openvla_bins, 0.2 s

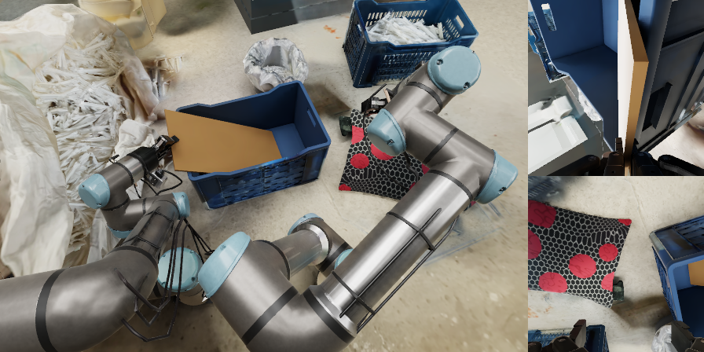R 320 -167 776, 4 1 100, -100 -3 4, 87. L -292 -114 942, 40 -51 76, -54 54 65, 7. Camera 1038, -2 -48 -88

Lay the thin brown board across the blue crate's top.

119 131 129 133 128 121 254 129 125 125 128 128 128 1
